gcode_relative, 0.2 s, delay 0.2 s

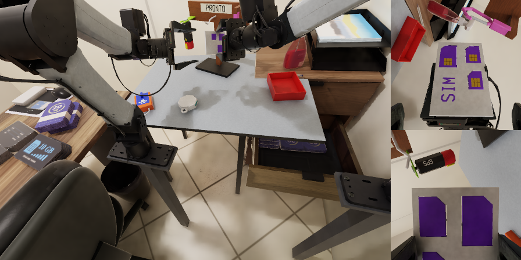R 353 128 196, 63 70 -34, -41 -7 -91, 67. L 311 208 204, 52 -84 -18, 44 8 90, 89. Camera -241 4 438, 62 29 -73, 28 -95 -14

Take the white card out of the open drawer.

T1 G91 G1 X0.0 Y0.0 Z0.0 A0.0 B0.0 C0.0 S26.1
T2 G91 G1 X-1.3 Y-0.4 Z-1.3 A-0.3 B0.2 C-0.2 S88.0
